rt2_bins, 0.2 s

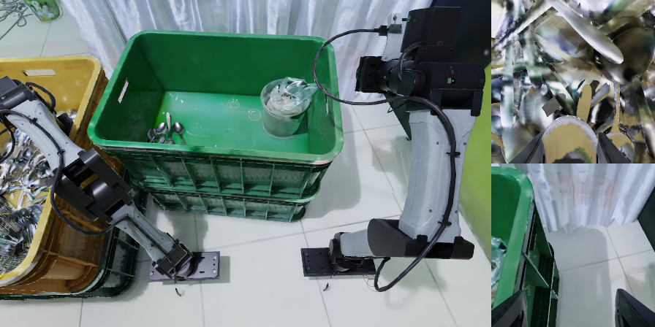R 330 -253 522, 78 -6 -62, -8 -100 0, 59. L 318 547 311, 24 24 -94, 65 -76 -2, 35. Camera -120 33 941, 48 0 -87, -3 -100 -2

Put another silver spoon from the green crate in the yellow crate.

0 128 128 128 128 128 128 99 128 128 124 126 129 130 255
